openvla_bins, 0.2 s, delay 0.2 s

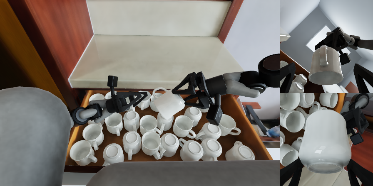R 133 13 459, -80 28 53, -59 -52 -61, 67. L 6 8 497, 90 -33 -27, -28 3 -96, 86. Base. Camera 624, 1 -70 -72

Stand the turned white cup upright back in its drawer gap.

128 128 128 128 128 128 74 129 129 129 126 130 128 249 128 128 128
